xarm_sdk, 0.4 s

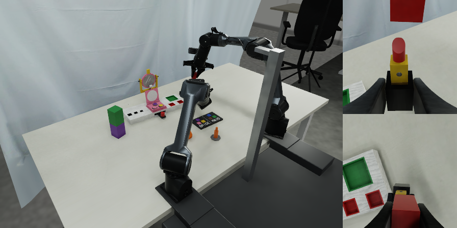R 453 -178 173, 33 3 -95, -44 -88 -18, 19. L 449 -156 86, 89 -40 -24, -44 -89 -14, 24. Camera -481 634 722, 69 -48 -54, -58 -82 0
right.set_servo_cartesian([453.2, -178.2, 173.1, -169.4, -15.9, -29.3])
right.set_gripper_position(166)
left.set_servo_cartesian([449.3, -156.0, 86.4, -150.1, -73.7, -55.0])
left.set_gripper_position(203)

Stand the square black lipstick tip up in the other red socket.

right.set_servo_cartesian([462.4, -151.5, 162.0, -173.3, -16.7, -20.2])
right.set_gripper_position(56)
left.set_servo_cartesian([379.6, -91.6, 120.1, -148.1, -74.4, -56.4])
left.set_gripper_position(105)
